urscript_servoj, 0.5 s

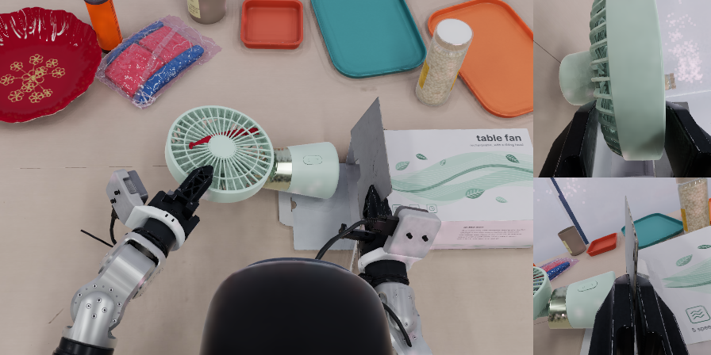R joints -6 -3 7 -28 25 21 -16, 346 -110 128, 100 7 -2, 6 -94 -34, 2. L joints -15 27 0 -16 -104 22 30, 360 115 118, 89 -38 -25, 8 -41 91, 41. Camera -60 14 815, 52 2 -85, 5 -100 1
servoj([-0.1070, -0.0542, 0.1288, -0.4858, 0.4338, 0.3599, -0.2710]) # right
rq_move(249) # right
servoj([-0.2666, 0.4636, -0.0053, -0.2760, -1.8179, 0.3768, 0.5316]) # left
rq_move(126) # left

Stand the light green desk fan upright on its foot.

servoj([-0.0811, -0.1354, -0.0040, -0.5044, 0.5388, 0.3889, -0.1836]) # right
rq_move(255) # right
servoj([-0.3425, 0.4700, 0.1183, -0.2735, -1.8240, 0.5037, 0.6654]) # left
rq_move(255) # left
